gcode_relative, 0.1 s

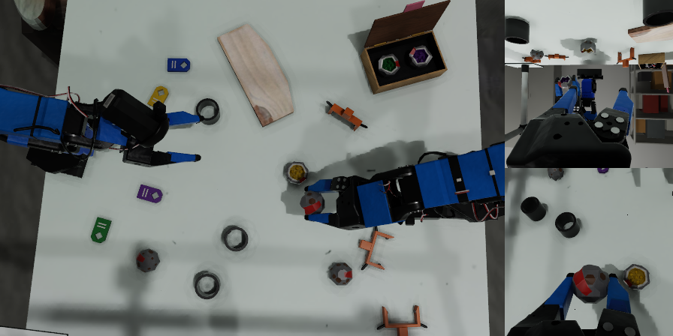R -59 -88 99, -19 60 -78, 98 9 -16, 35. L 3 103 123, -2 -90 -44, 100 -2 -1, 49. Camera -118 1 722, 16 2 -99, 12 -99 0

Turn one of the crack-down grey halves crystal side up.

T1 G91 G1 X-2.5 Y-1.9 Z-6.4 A-3.9 B0.0 C-1.1 S0.0
T2 G91 G1 X0.0 Y0.0 Z0.0 A0.0 B0.0 C0.0 S49.6
